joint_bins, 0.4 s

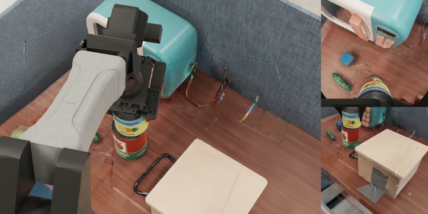R joints 26 95 75 -46 0 -1, 316 156 112, 37 18 -91, 45 -89 0, 61. Camera -11 -175 849, 43 34 -84, 62 -78 0

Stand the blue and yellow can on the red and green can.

128 128 128 128 128 128 165
